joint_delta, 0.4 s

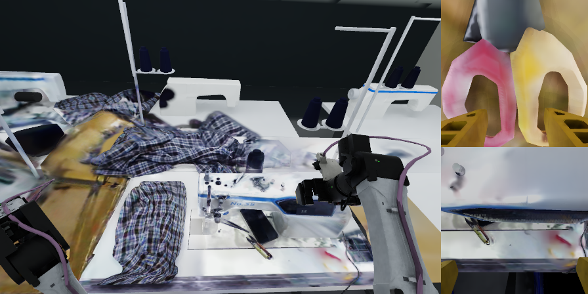R joints -12 76 97 -84 -7 -11, 270 -287 303, 46 3 -89, 2 -100 -2, 94. L joints 51 121 92 -60 0 12, 253 562 35, 1 1 -100, 63 -77 0, 45. Camera -140 36 787, 80 -6 -60, -4 -100 4

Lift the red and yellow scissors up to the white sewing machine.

L499521499505500500499
